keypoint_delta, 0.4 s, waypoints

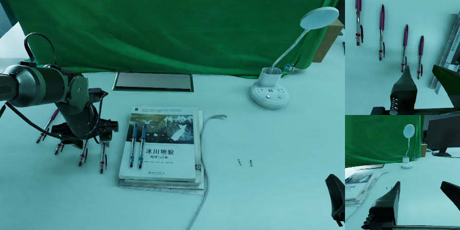R 360 357 171, 5 23 97, 100 7 -7, 100. L -184 463 326, -3 99 14, 99 1 14, 60. Camera 518, 3 73 68, 100 -4 0

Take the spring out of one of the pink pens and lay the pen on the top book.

L501503499496500499505499501
